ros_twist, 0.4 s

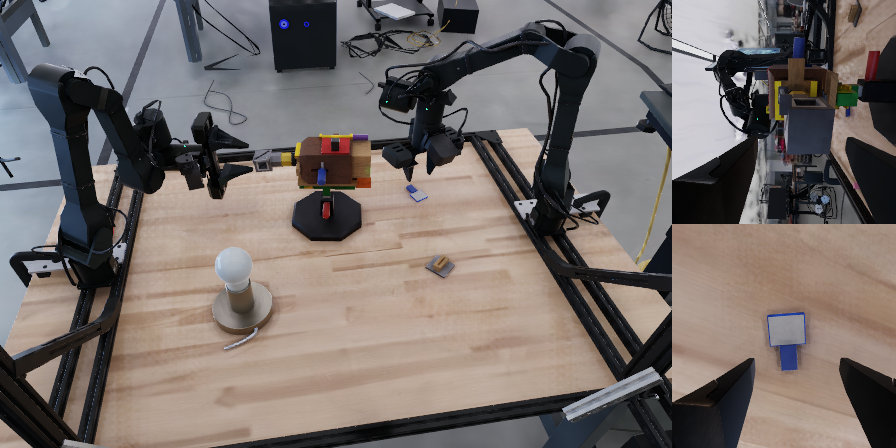R 170 -225 68, -2 2 -100, -35 93 2, 53. L 162 160 159, -20 -98 3, 0 -3 -100, 55. Camera -659 95 726, 72 -11 -69, -15 -99 0

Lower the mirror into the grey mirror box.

right_twist: {linear: {x: 0.001, y: -0.007, z: -0.016}, angular: {x: -0.03, y: -0.02, z: 0.11}}
right_gripper: {position: 0.054}
left_twist: {linear: {x: 0.000, y: 0.000, z: 0.000}, angular: {x: 0.00, y: 0.00, z: 0.00}}
left_gripper: {position: 0.056}
